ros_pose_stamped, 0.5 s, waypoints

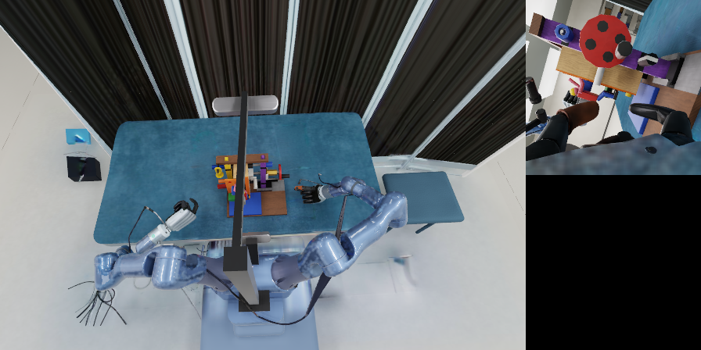R 383 -197 117, 29 96 5, 31 -5 -95, 31, tips 3 100 112, -8 127 135, -13 79 74, -29 85 66, -47 88 59. L 314 281 192, 92 5 -40, 15 -96 23, 33, tips -2 100 115, 14 132 135, 23 76 91, 36 82 75, 55 87 71. Camera -157 -29 1265, 47 -2 -88, -5 -100 -1
right_pose: {position: {x: 0.3833, y: -0.1969, z: 0.1169}, orientation: {x: -0.691, y: -0.007, z: -0.219, w: 0.689}}
right_gripper: {position: 0.0310}
right_thumb: {thumb_x: 0.0025, thumb_y: 0.1005, thumb_z: 0.1122}
right_index: {index_x: -0.0084, index_y: 0.1271, index_z: 0.1350}
right_middle: {middle_x: -0.0128, middle_y: 0.0786, middle_z: 0.0738}
right_ring: {ring_x: -0.0290, ring_y: 0.0846, ring_z: 0.0659}
right_little: {little_x: -0.0466, little_y: 0.0876, little_z: 0.0589}
left_pose: {position: {x: 0.3139, y: 0.2814, z: 0.1917}, orientation: {x: 0.826, y: 0.127, z: 0.547, w: 0.054}}
left_gripper: {position: 0.0335}
left_thumb: {thumb_x: -0.0016, thumb_y: 0.1003, thumb_z: 0.1151}
left_index: {index_x: 0.0145, index_y: 0.1318, index_z: 0.1349}
left_middle: {middle_x: 0.0228, middle_y: 0.0757, middle_z: 0.0914}
left_ring: {ring_x: 0.0364, ring_y: 0.0816, ring_z: 0.0755}
left_little: {little_x: 0.0548, little_y: 0.0874, little_z: 0.0714}

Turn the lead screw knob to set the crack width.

right_pose: {position: {x: 0.3765, y: -0.2473, z: 0.1321}, orientation: {x: -0.711, y: -0.057, z: -0.231, w: 0.662}}
right_gripper: {position: 0.0377}
right_thumb: {thumb_x: 0.0026, thumb_y: 0.1008, thumb_z: 0.1116}
right_index: {index_x: -0.0084, index_y: 0.1262, index_z: 0.1348}
right_ring: {ring_x: -0.0289, ring_y: 0.0846, ring_z: 0.0658}
right_little: {little_x: -0.0466, little_y: 0.0876, little_z: 0.0588}
left_pose: {position: {x: 0.3139, y: 0.2814, z: 0.1918}, orientation: {x: 0.825, y: 0.126, z: 0.548, w: 0.054}}
left_gripper: {position: 0.0408}
left_thumb: {thumb_x: -0.0018, thumb_y: 0.1008, thumb_z: 0.1143}
left_index: {index_x: 0.0145, index_y: 0.1307, index_z: 0.1347}
